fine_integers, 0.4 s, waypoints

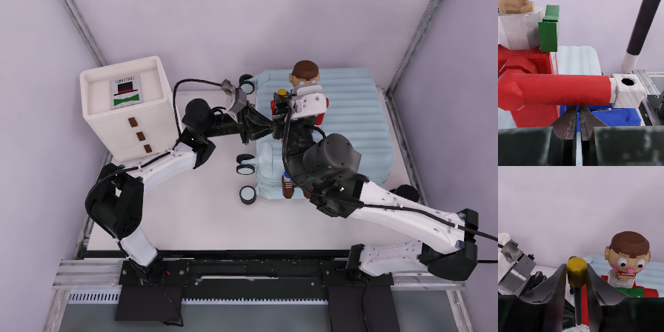R 249 -71 510, 95 18 27, 18 -98 1, 18. L 306 -65 340, 1 -99 16, -100 -1 2, 0. Camera -198 -24 971, 52 4 -85, 1 -100 -4
24866,-7098,51022,-18138,-1743,-23828,1782,30647,-6522,34031,11051,-10716,12789,0

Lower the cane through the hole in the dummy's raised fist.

24552,-7440,50557,-18142,-1634,-23890,1624,30643,-6560,34078,10988,-10726,12846,0
